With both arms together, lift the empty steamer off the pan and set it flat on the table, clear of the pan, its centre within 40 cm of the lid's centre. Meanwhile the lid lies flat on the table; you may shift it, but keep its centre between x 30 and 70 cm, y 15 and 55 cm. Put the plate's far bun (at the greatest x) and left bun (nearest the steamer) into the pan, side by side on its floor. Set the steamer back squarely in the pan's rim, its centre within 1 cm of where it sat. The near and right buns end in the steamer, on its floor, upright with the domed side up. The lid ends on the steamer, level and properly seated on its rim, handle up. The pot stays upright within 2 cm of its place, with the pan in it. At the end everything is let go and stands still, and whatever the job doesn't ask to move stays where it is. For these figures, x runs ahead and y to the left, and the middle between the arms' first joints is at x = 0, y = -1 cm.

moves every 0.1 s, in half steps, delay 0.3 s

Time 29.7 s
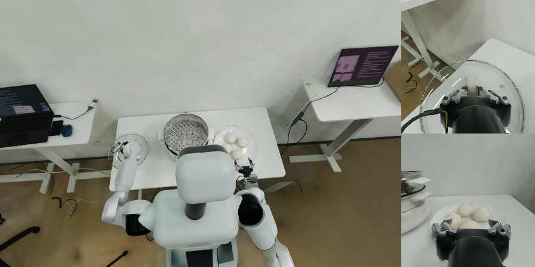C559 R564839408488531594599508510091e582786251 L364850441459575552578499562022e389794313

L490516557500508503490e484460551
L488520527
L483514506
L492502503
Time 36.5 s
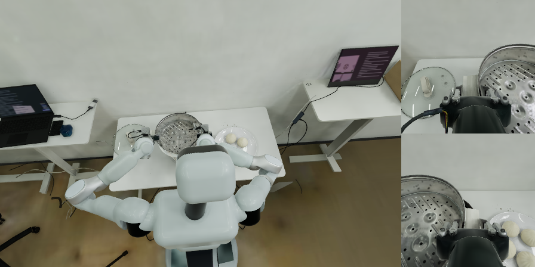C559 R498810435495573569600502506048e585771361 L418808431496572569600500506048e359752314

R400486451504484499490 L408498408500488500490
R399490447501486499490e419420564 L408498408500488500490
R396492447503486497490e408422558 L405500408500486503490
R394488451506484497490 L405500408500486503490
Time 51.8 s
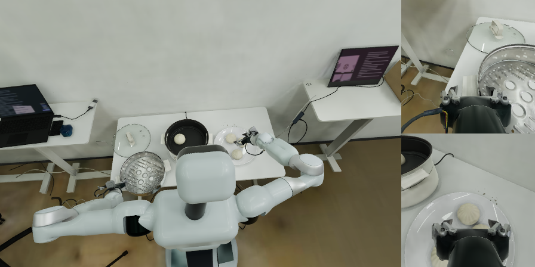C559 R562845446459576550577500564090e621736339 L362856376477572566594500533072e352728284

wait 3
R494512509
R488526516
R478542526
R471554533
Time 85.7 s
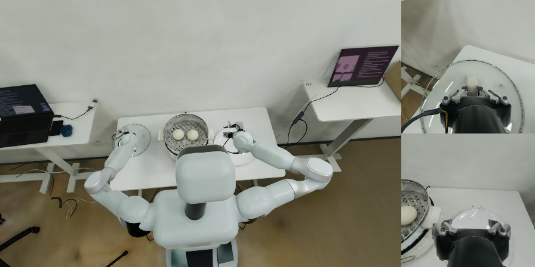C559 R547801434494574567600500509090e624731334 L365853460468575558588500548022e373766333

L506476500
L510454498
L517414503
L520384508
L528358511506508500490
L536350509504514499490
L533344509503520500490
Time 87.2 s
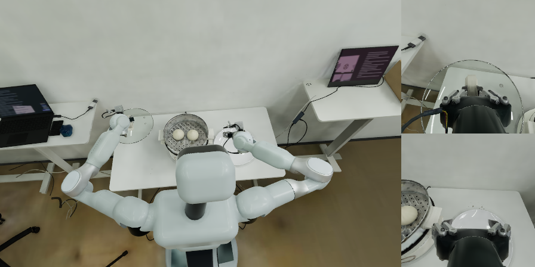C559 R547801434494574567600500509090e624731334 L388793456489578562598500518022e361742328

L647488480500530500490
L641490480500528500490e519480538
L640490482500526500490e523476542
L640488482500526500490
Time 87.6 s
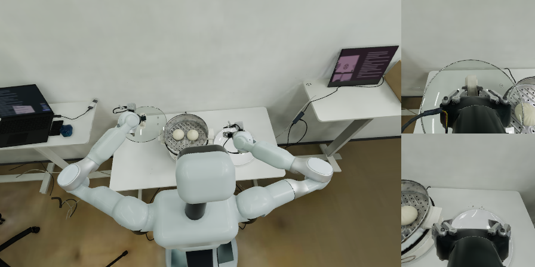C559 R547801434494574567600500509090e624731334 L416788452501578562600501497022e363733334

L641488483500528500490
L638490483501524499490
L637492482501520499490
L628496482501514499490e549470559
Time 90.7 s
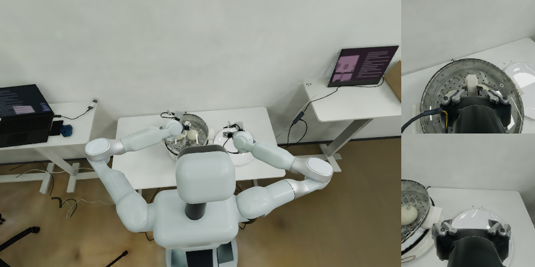C559 R547801434494574567600500509090e624731334 L475798445518580558595501470022e384724359

L500514492504500499490e496492496
L497514492504500499490e494492494
L497514492504500499490
L496514493506500497490
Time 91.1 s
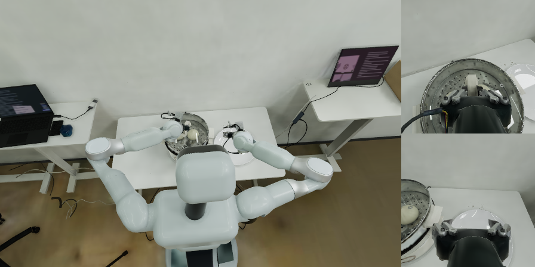C559 R547801434494574567600500509090e624731334 L475800445518577561595501470022e383723359

L497516492
L497512492
L500508494
L499508496
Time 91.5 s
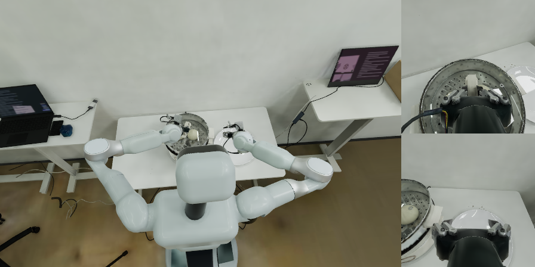C559 R547801434494574567600500509090e624731334 L474801445519575563595501470022e382723358

L500508497
L500508497
L500506497
L500504497
L500504497
L500504497
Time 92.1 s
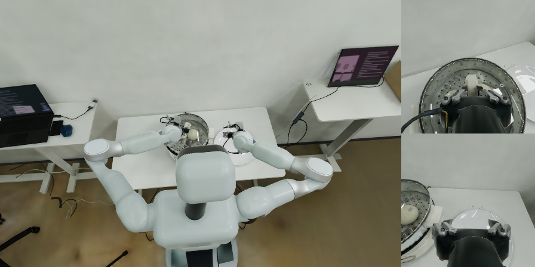C559 R547801434494574567600500509090e624731334 L474801445519575563595501470022e382723358

L500504497
L500504497
hold
hold
hold
L500502497499500501534
L500502497499500501534
L501502499499500501530
L500500500500500500512
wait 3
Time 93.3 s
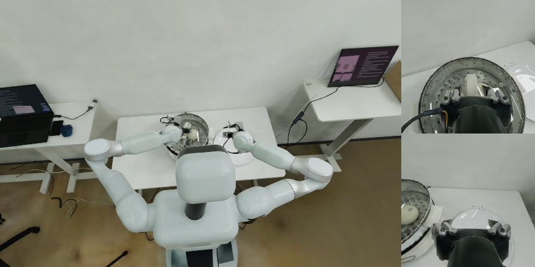C559 R547801434494574567600500509090e624731334 L475802444519575563595501470054e382723358

hold
L496484490
L493468479
L482442464
L475426454
L451430456
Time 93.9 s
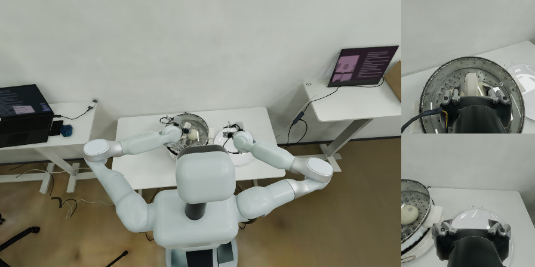C559 R547801434494574567600500509090e624731334 L473798441519576563595501470055e379721355

L436444460
L439464469
L457474475
L481486488
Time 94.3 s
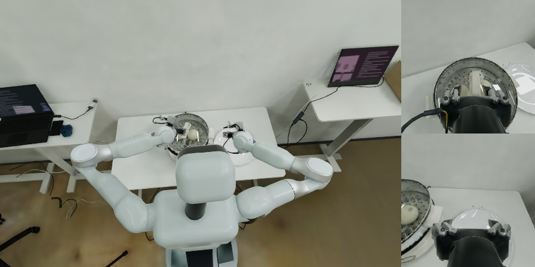C559 R547801434494574567600500509090e624731334 L463788434519576563595501470055e372718347

L494492497
L503496500
hold
hold
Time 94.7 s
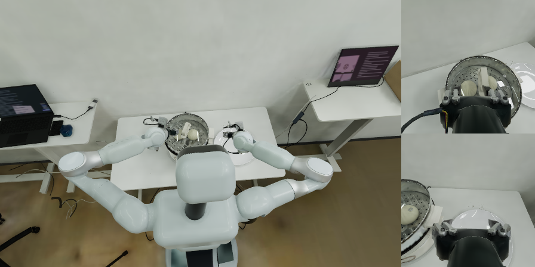C559 R547801434494574567600500509090e624731334 L458785431519575563595501470055e366717339

hold
hold
hold
hold
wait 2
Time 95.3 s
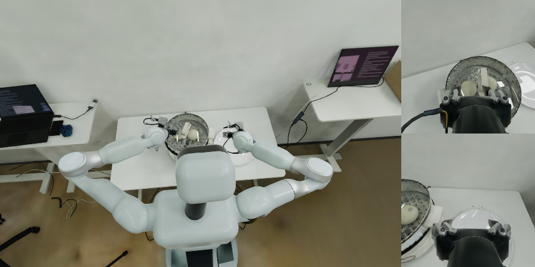C559 R547801434494574567600500509090e624731334 L458784431519575563595501470055e366716339

hold
hold
hold
hold
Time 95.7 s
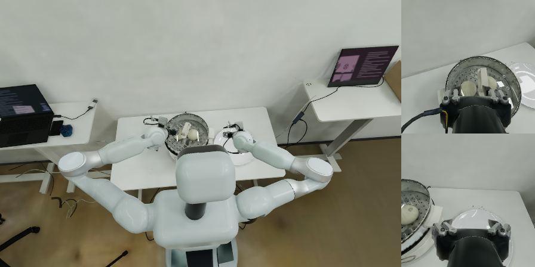C559 R547801434494574567600500509090e624731334 L458784431519575563595501470055e366716339

hold
hold
hold
hold
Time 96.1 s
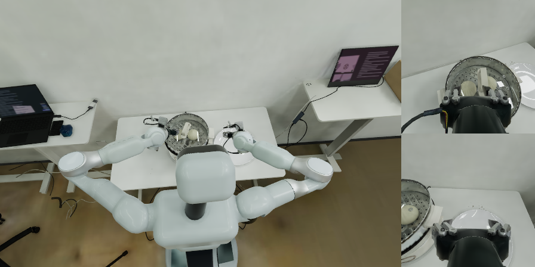C559 R547801434494574567600500509090e624731334 L458784431519575563595501470055e366716339

done
